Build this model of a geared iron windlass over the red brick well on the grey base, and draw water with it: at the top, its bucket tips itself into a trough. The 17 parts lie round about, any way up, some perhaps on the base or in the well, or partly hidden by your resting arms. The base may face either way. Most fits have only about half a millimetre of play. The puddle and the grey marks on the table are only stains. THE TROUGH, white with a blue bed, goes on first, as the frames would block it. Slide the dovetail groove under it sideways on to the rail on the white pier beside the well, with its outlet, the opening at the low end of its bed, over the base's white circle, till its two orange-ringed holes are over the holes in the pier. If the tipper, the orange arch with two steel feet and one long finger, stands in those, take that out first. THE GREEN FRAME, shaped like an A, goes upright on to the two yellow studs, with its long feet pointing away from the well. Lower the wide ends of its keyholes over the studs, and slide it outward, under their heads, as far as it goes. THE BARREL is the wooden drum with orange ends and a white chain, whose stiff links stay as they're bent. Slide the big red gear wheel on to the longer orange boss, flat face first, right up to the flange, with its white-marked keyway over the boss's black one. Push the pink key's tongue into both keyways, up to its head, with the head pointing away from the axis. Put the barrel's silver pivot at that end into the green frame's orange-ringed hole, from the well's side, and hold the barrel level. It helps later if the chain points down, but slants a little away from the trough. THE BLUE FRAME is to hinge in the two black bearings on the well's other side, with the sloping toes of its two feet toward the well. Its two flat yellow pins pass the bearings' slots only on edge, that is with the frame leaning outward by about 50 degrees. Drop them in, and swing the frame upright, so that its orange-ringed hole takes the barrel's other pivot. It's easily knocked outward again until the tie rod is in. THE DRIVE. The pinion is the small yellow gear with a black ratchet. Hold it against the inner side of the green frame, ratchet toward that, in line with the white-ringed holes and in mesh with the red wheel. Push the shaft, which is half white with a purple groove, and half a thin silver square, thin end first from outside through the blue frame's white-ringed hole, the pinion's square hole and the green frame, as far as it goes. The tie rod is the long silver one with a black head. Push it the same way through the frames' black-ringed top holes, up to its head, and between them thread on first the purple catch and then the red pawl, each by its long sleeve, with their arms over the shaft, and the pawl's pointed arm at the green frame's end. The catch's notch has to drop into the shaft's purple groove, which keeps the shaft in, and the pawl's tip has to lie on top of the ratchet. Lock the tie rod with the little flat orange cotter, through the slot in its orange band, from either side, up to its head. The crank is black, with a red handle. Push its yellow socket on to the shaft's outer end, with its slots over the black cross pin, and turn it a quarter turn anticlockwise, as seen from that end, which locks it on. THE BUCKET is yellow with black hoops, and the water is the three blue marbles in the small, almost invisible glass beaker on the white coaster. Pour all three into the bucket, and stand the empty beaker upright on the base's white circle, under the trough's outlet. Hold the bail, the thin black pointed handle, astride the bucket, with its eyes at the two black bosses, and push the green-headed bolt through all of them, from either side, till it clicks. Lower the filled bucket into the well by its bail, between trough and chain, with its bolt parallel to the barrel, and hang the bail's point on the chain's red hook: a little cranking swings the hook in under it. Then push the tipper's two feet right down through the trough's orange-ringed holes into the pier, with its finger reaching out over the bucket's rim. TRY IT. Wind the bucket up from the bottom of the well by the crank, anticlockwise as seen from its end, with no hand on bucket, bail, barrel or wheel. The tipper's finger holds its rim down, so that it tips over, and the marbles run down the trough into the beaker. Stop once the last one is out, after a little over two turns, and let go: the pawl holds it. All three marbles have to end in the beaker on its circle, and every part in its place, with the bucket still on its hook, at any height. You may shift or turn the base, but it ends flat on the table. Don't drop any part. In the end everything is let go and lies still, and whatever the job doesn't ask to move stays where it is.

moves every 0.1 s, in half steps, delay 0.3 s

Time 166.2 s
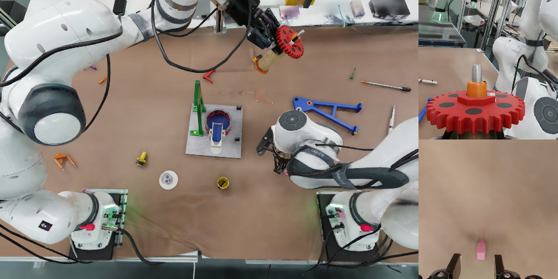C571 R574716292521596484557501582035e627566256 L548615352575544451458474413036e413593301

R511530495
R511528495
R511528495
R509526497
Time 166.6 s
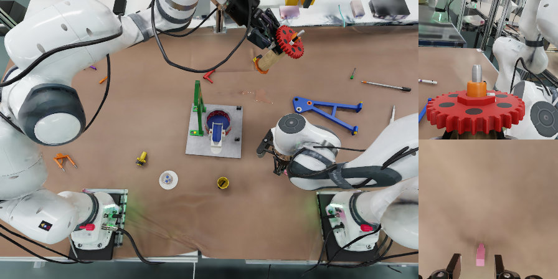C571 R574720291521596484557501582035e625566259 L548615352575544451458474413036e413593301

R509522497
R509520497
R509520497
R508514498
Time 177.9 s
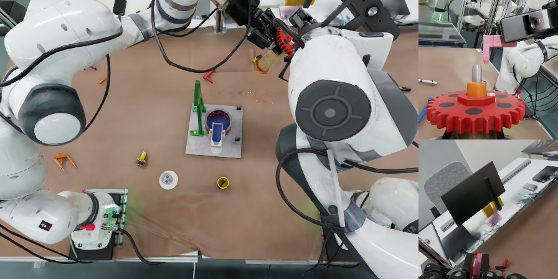C571 R558593347529546584575543450009e605596197 L548615352575544450458474413036e413593301

R493504500
R493504500
R493504500
R493504500
R494504498
R496502499
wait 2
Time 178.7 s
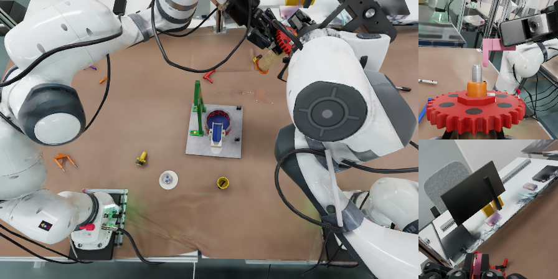C571 R557594347529546584575543450009e604596197 L548615352575544450458474413036e413593301

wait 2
R496502499
R493506500
R493508500
R493508500500498500490
R496504499
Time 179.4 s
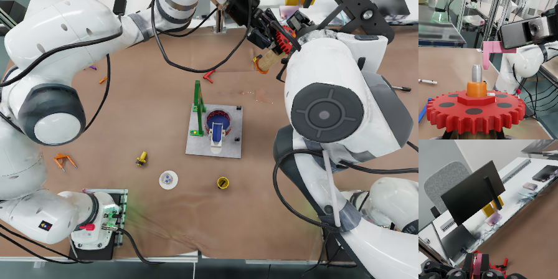C571 R557594347529546584575543450009e604596197 L548615352575544450458474413036e413593301

hold
hold
hold
hold
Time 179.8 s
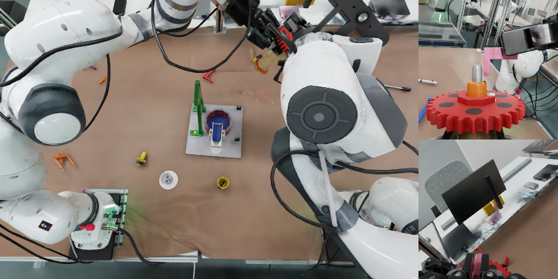C571 R556595347529546584576543451009e604597197 L548615352575544450458474413036e413593301

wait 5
R499502497
R501502496
R501502496
R501502496
R499502497
R499502497
hold
R499502497
R497504498
R497506498
R496506499
R496508499
R494508498
R494508498
R493508500
R493510500
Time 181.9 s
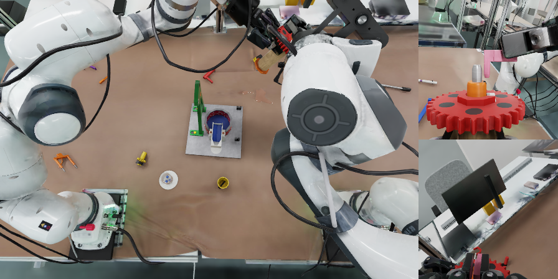C571 R556596347529546584576543451009e604597196 L548615352575544450458474413036e413593301

R493510500
R493508500
R494506498
R496506499
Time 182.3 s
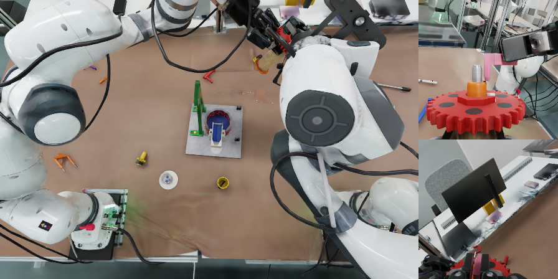C571 R556597347529546584576543451009e604597196 L548615352575544450458474413036e413593301

R496506499
R496506499
R496506499
R496506499
R496506499
R497504501
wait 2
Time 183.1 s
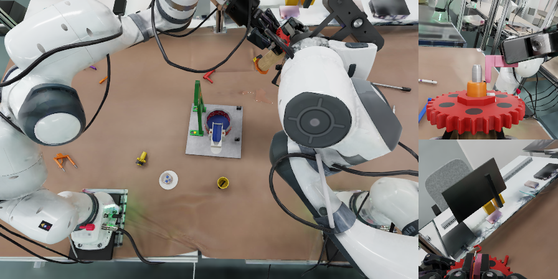C571 R555597347529546584576543451009e604597196 L548615352575544450458474413036e413593301

hold
R498504503
R495508504
R495510504
R494510506
R497510505
R497508505
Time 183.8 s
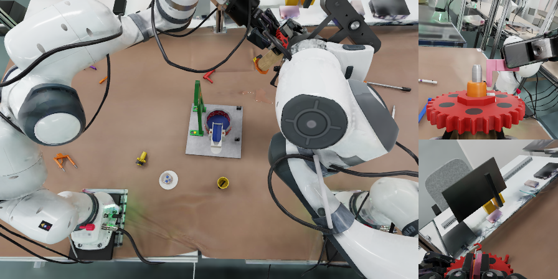C571 R554598346529546584576543451009e604597196 L548615352575544451458474413036e413593301

R497506505
R497506505
R497508505
R494510506
